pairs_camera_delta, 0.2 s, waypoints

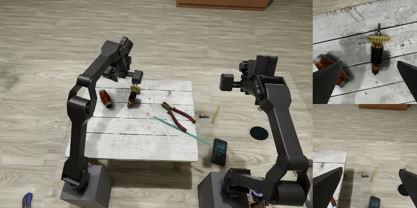R 330 -96 759, 4 -29 96, 100 4 -3, 86. L -154 -108 945, 4 41 91, 97 20 -13, 86. Camera 1140, 2 -57 -82

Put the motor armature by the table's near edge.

R: position x=+0 y=+0 z=+0 rotation rx=+0.1 ry=+0.0 rz=+0.0 | L: position x=+29 y=+26 z=+32 rotation rx=-7.0 ry=-1.2 rz=+2.9
